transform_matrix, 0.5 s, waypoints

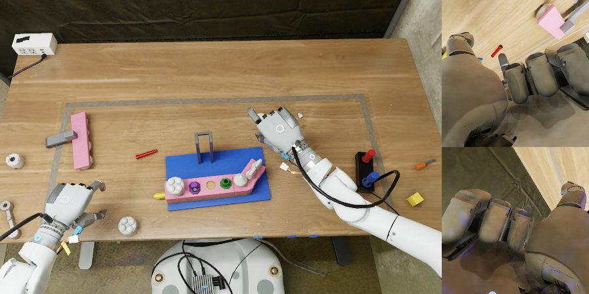R 582 -131 161, 67 11 -73, -69 -27 -67, 58, tips -70 -130 229, -67 -201 230, -31 -146 129, -10 -149 126, 9 -156 117. L 397 309 103, 29 -8 -95, 96 3 29, 47, tips -55 137 220, -54 194 221, -20 149 122, 1 151 118, 20 157 110. Camera 107 0 1036, 42 -2 -91, -6 -100 0
right matrix: 0.273 -0.688 0.672 0.582 -0.956 -0.270 0.113 -0.131 0.104 -0.673 -0.732 0.161; gripper: 0.058; thumb: -0.070 -0.130 0.229; index: -0.067 -0.201 0.230; middle: -0.031 -0.146 0.129; ring: -0.010 -0.149 0.126; little: 0.009 -0.156 0.117
left matrix: -0.003 0.957 0.289 0.397 0.996 0.029 -0.085 0.309 -0.090 0.287 -0.954 0.103; gripper: 0.047; thumb: -0.055 0.137 0.220; index: -0.054 0.194 0.221; middle: -0.020 0.149 0.122; ring: 0.001 0.151 0.118; little: 0.020 0.157 0.110

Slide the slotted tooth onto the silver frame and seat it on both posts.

right matrix: 0.069 -0.832 0.550 0.638 -0.974 0.064 0.219 -0.181 -0.218 -0.551 -0.806 0.079; gripper: 0.061; index: -0.067 -0.200 0.230
left matrix: 0.240 0.870 0.431 0.348 0.910 -0.356 0.211 0.459 0.337 0.342 -0.877 0.110; gripper: 0.050
